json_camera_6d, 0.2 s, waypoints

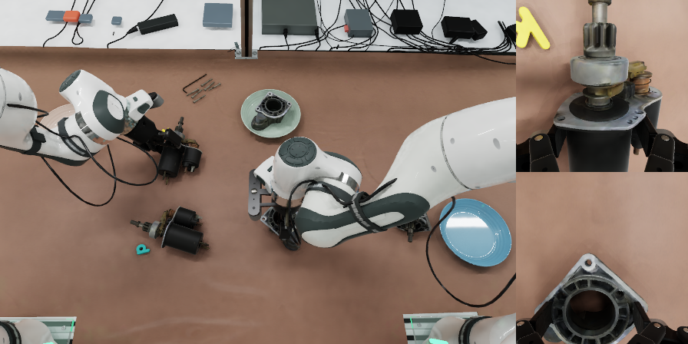R 66 126 954, -3 46 89, 1 -89 46, 88. L -256 -62 1052, 48 41 77, 86 -8 -50, 69. Camera 951, 3 -46 -89
{"right": {"position": [0.066, 0.126, 0.954], "rotation": [-0.999, -0.023, -0.026, 0.009, -0.887, 0.462], "gripper": 0.088}, "left": {"position": [-0.256, -0.062, 1.052], "rotation": [0.143, -0.910, 0.390, 0.864, -0.078, -0.498], "gripper": 0.069}}

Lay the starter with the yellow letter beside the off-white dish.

{"right": {"position": [0.068, 0.129, 0.954], "rotation": [-1.000, -0.020, -0.022, 0.008, -0.886, 0.464], "gripper": 0.088}, "left": {"position": [-0.253, -0.066, 1.066], "rotation": [0.147, -0.910, 0.387, 0.867, -0.070, -0.494], "gripper": 0.069}}
